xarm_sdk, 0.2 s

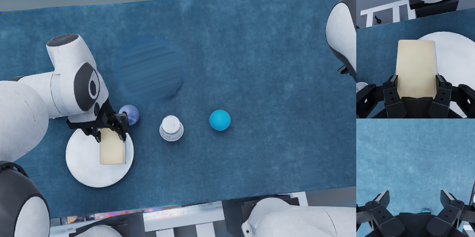R 382 -400 302, 0 0 -100, -100 -1 0, 85. L 305 174 81, -53 -9 -84, 11 98 -17, 56. Camera 125 10 994, 22 -3 -97, -15 -99 0
right.set_servo_cartesian([382.3, -400.1, 301.7, 180.0, 0.1, -89.3])
right.set_gripper_position(849)
left.set_servo_cartesian([305.4, 174.3, 81.4, -168.3, -30.5, 167.6])
left.set_gripper_position(555)

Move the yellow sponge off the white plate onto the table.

right.set_servo_cartesian([382.3, -400.2, 301.7, 180.1, 0.1, -89.2])
left.set_servo_cartesian([303.5, 175.5, 84.1, -168.2, -30.0, 167.6])
left.set_gripper_position(154)
